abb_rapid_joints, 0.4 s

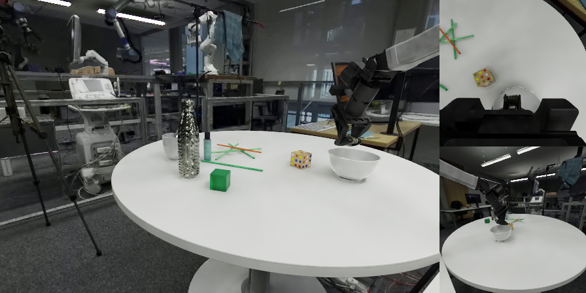R joints -17 104 83 -36 7 8, 409 -141 125, 48 -27 -83, -46 -89 2, 39. Camera 6 623 300, 81 -52 -26, -54 -84 2
MoveAbsJ [-17.1,104.4,83.2,-35.6,6.8,7.7], vmax, fine, tool0;
g_MoveTo 39.2;

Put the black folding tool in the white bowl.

MoveAbsJ [-19.3,99.5,78.6,-32.9,3.3,4.1], vmax, fine, tool0;
g_MoveTo 0.0;
